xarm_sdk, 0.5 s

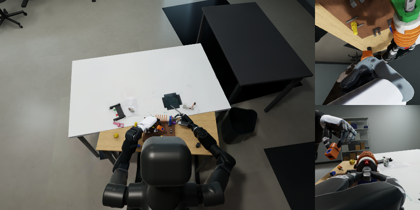R 521 -102 95, 4 99 11, 100 -3 -7, 11, tips -22 109 162, -23 142 179, -27 98 112, -47 103 114, -64 103 107. L 430 10 144, -21 -76 -61, 89 -41 20, 28, tips 47 108 158, 49 161 162, 42 111 103, 62 113 95, 77 117 89. Camera -90 27 1272, 52 -1 -85, -1 -100 0
right.set_servo_cartesian([521.5, -102.0, 95.1, -32.5, -82.4, -59.7])
right.set_gripper_position(134)
right.move_thumb(-21.9, 109.4, 162.3)
right.move_index(-22.9, 142.3, 178.5)
right.move_middle(-27.1, 97.8, 112.2)
right.move_ring(-46.5, 102.8, 113.6)
right.move_little(-63.5, 102.9, 107.1)
left.set_servo_cartesian([429.5, 9.6, 144.3, 161.7, 50.0, 51.2])
left.set_gripper_position(326)
left.move_thumb(47.4, 108.4, 158.2)
left.move_index(49.4, 160.7, 162.4)
left.move_middle(42.0, 111.1, 102.6)
left.move_ring(61.7, 113.1, 95.2)
left.move_little(77.4, 117.3, 89.0)

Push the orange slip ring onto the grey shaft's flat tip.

right.set_servo_cartesian([520.1, -102.5, 93.0, -35.4, -82.2, -57.1])
right.set_gripper_position(0)
right.move_thumb(-21.9, 109.3, 162.4)
right.move_index(-22.8, 142.1, 178.4)
right.move_middle(-27.0, 97.9, 112.1)
left.set_servo_cartesian([468.8, 70.8, 141.6, 162.9, 68.4, 63.8])
left.set_gripper_position(0)
left.move_thumb(47.4, 108.3, 158.2)
